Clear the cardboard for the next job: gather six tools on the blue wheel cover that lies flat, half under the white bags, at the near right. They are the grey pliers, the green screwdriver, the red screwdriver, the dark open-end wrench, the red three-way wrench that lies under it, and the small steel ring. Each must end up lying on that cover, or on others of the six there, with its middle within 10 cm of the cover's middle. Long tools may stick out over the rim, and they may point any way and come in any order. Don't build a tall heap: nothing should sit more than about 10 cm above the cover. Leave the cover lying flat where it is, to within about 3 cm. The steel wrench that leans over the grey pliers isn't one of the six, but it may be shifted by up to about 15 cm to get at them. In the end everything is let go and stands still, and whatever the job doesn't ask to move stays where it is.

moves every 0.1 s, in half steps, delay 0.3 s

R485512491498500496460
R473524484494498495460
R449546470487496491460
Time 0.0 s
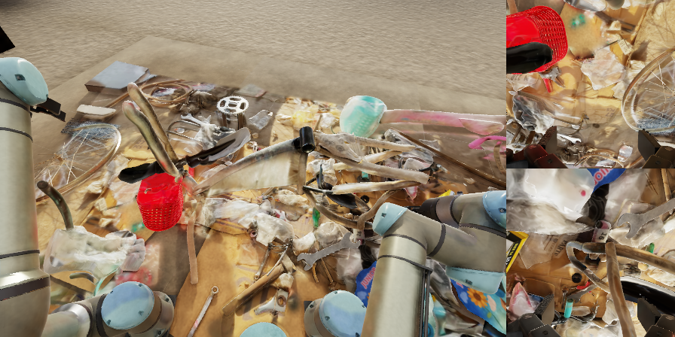C549 R620663341500587549400499503088 L359602378501589546400500502088

R437558463483496487460
R420580454477492486474
R414592453471490486482
R412606455463486491500
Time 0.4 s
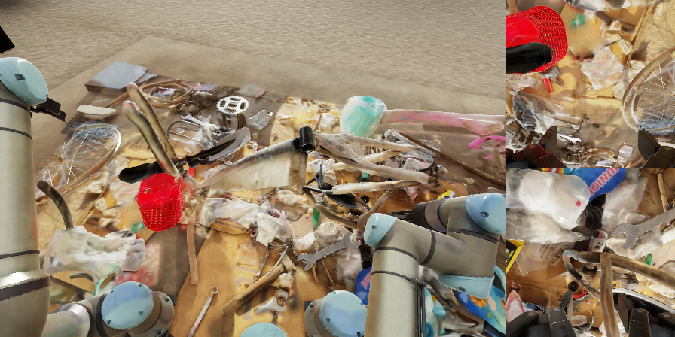C549 R614669337503590544400503501048 L359602378501589546400500502088

R414608457461486491500
R418612459459486493500
R418610461459484491500
R423610464457484494500
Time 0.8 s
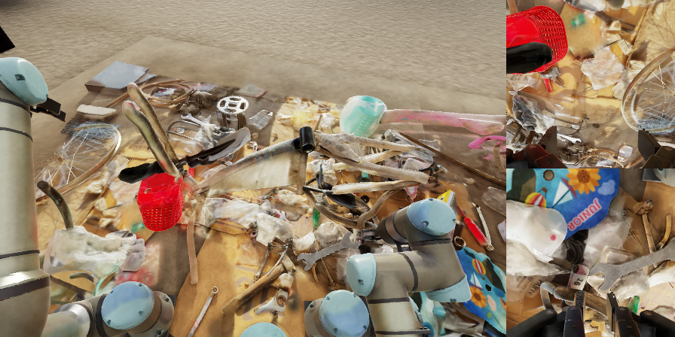C549 R598686329508596526401510493026 L359602378501589546400500502088

R425610466457484494500
R440598475463490495500
R451584486470492497500
R467562495478494498500
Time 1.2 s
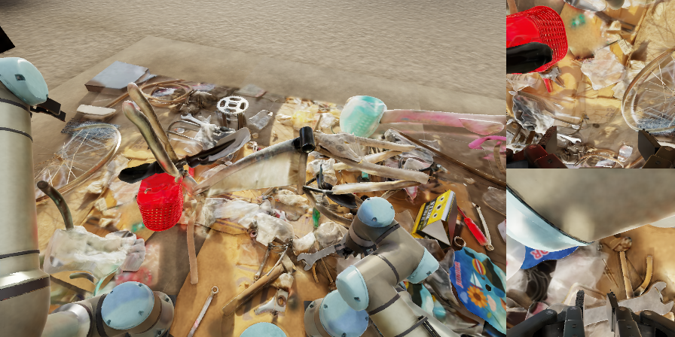C549 R584707322511599500403511480026 L359602378501589546400500502088

R476552498482494498500
R488528499492498499500
R496512500
hold
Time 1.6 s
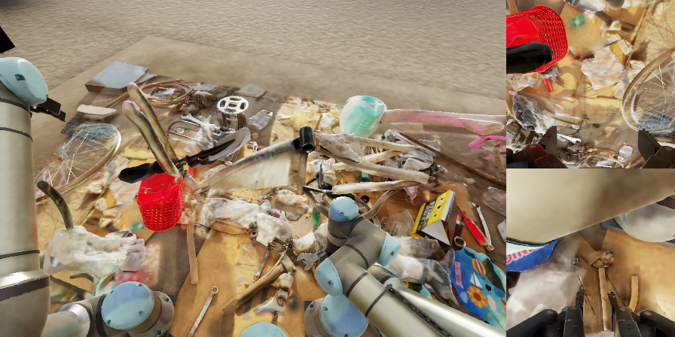C549 R576720319513598484404509474026 L359602378501589546400500502088

hold
hold
hold
R494524502492498505500
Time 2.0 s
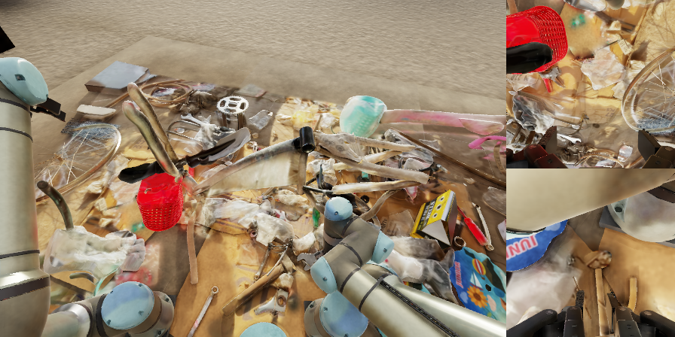C549 R574724319514597480404508473026 L359602378501589546400500502088

R488550505485496509500
R492566499485496509500
R498564494492498505500
R501548490
R503534492
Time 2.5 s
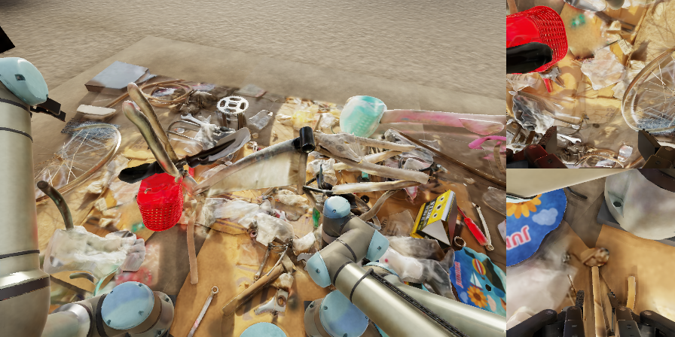C549 R573729320511596475404504471026 L359602378501589546400500502088

R502514496
R502506498
hold
hold
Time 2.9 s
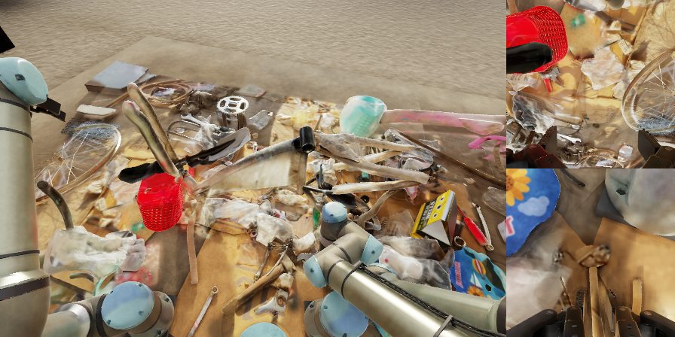C549 R573737319510596473405502470026 L359602378501589546400500502088

R500500498498500500474
R500500498498500500474
R500500498500500500476
R500500500500500500488
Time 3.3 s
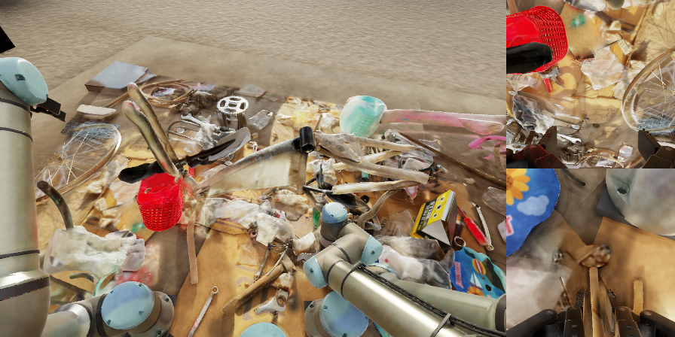C549 R573738319510596473405502470025 L359602378501589546400500502088

R509496493496500498488
R517492485492500499488
R524486478488500497490
R524484478488500497490
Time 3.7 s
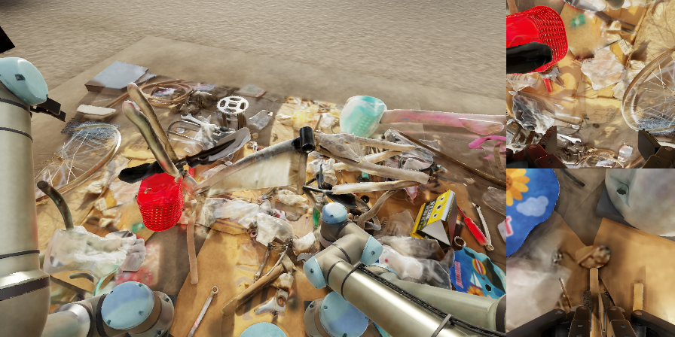C549 R573738318510596473404502470012 L359602378501589546400500502088

R524486478486500495490
R526488476488500497490
R528486476490500497490
R530484475490500497490
